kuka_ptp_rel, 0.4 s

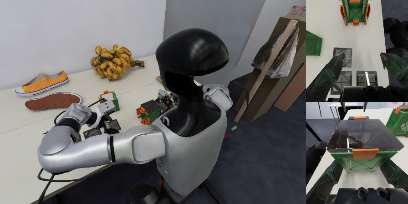R joints -41 -60 53 12 47 -12 57, 260 -77 37, 5 91 -42, 100 -6 -1, 73. L joints -66 84 -68 -4 -44 6 -65, 253 137 81, -3 -63 -78, -100 6 -1, 80. Camera -175 232 572, 62 -43 -66, -57 -83 0

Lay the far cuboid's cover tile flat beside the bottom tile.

R: GRIP(60.1)
L: PTP_REL {A1 -15.42, A2 -19.40, A3 4.07, A4 -5.80, A5 -9.70, A6 30.36, A7 12.58}
L: GRIP(81.8)
